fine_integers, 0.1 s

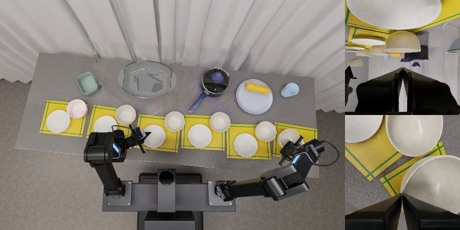R 205 -599 157, 20 -17 -97, 76 -59 26, 2. L 287 114 113, 44 -80 -41, 87 49 -2, 0. Camera 144 -4 1238, 21 -1 -98, 0 -100 1
20475,-59906,15661,26037,12701,1503,183,28655,11367,11268,10395,17870,-6889,0

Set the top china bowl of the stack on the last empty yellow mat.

21370,-66521,15182,27215,10047,1096,0,28502,11269,11281,10511,17792,-6936,0
